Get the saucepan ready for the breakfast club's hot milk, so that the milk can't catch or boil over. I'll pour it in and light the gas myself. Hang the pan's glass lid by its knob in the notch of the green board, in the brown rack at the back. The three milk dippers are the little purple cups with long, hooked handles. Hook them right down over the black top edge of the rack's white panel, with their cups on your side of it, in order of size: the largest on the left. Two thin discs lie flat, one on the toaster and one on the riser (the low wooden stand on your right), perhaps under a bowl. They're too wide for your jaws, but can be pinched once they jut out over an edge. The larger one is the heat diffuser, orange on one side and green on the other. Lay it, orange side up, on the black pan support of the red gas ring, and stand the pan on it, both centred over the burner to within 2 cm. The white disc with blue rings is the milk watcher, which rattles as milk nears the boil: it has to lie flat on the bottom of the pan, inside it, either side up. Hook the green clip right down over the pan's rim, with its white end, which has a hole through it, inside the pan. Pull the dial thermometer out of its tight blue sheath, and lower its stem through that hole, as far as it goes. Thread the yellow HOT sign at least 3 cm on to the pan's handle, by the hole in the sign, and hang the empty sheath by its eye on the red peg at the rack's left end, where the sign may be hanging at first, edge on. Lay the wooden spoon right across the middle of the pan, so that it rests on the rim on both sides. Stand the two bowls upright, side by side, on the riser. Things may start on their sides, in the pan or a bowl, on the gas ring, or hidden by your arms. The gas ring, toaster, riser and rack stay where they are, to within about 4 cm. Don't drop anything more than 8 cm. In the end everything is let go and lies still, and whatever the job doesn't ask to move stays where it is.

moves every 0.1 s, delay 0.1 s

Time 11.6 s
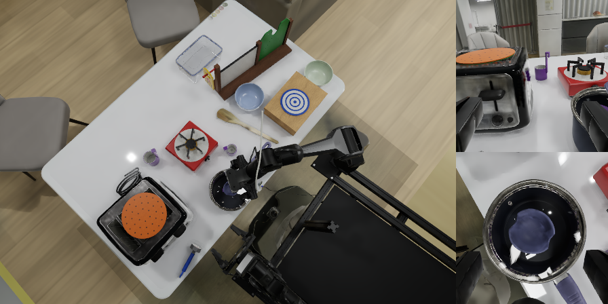C576 R508744281466593484467505594086 L495745233425504566565512575087

R507475499502498502500
R509474501501498502500
R512473503
R513472504
R514471505
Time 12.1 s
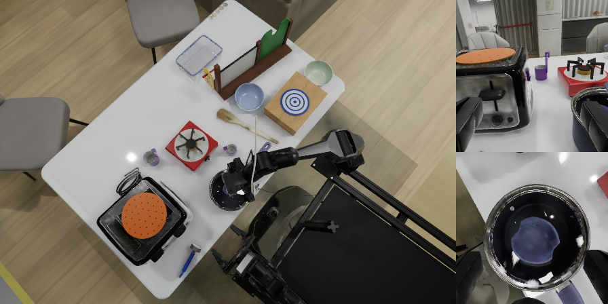C576 R506745279467593484466504594086 L495745233425504566565512575087

R514471505
R514471505
R512472504
R508477503500500503500
R505487502
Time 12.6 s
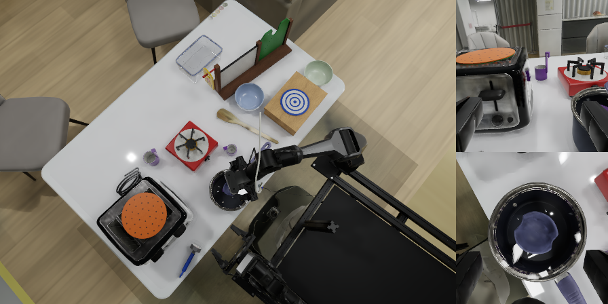C576 R509739280465592484466504594086 L495745233425504566565512575087

R502496501
hold
R500503500
R499502500
R499502500
R500502500
R500502500
R500502500
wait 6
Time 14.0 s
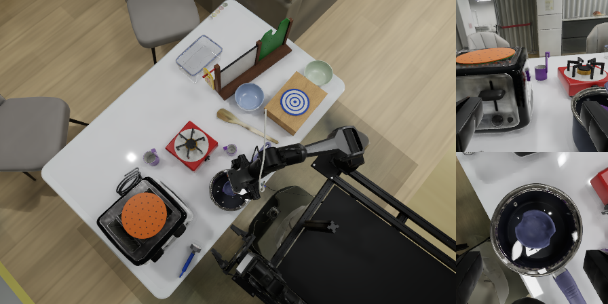C576 R510738280465592484466503594086 L495745233425504566565512575087

R494510499
R490519498502500500500
R485529496
R484532496503500500500
R487524497
R489518498
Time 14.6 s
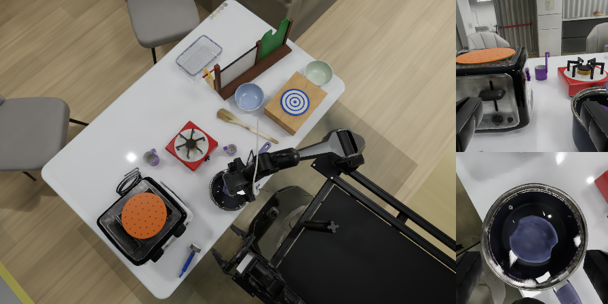C576 R506748279466593487465501594086 L495745233425504566565512575087

R490514498
R491513498
R493512498
R494510499
R494508499
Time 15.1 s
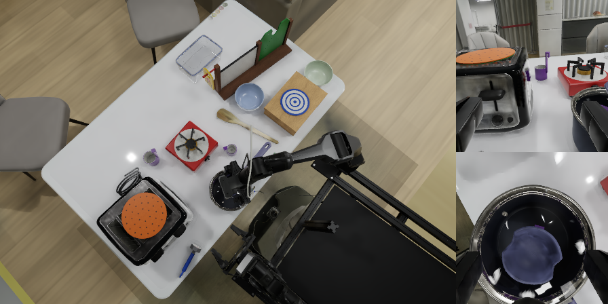C576 R503754278466593487465501594086 L495745233425504566565512575087

R495507499
R496505499
R497502499
R498500500
R498499500
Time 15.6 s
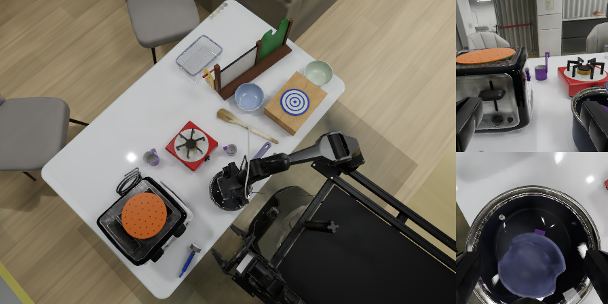C576 R502757278466593487466501594086 L495745233425504566565512575087

R498499500
hold
R499500500
hold
R499501500
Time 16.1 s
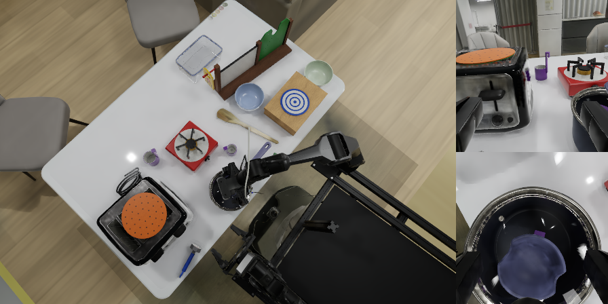C576 R502757278466593487466500594086 L495745233425504566565512575087

hold
R499501500
R499501500500501500500
hold
hold
